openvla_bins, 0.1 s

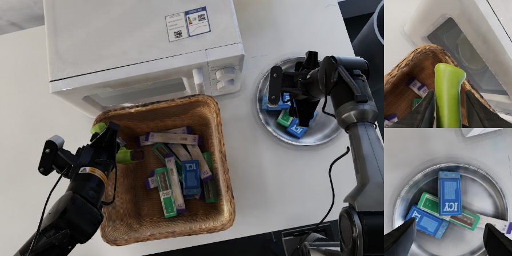R 243 -80 756, -3 5 100, 15 -99 6, 74. L -178 23 663, -1 -50 87, 47 -77 -44, 31. Camera 889, -10 -21 -97

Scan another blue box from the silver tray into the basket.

130 127 129 127 129 126 190 128 128 128 128 128 128 0
